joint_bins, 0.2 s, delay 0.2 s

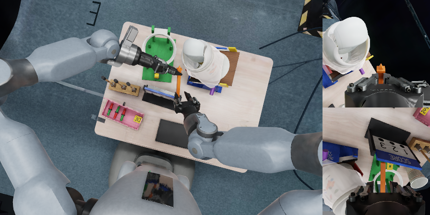R joints 59 73 -117 132 -34 -29 -32, 386 -13 255, 52 32 -80, -34 93 15, 35. L joints -27 -42 92 -86 -114 23 42, 457 12 279, -2 -92 -38, -51 -32 80, 12. Camera 273 36 1138, 4 1 -100, 26 -97 0

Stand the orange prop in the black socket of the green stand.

127 128 128 127 128 128 128 89 120 134 136 130 137 124 140 0
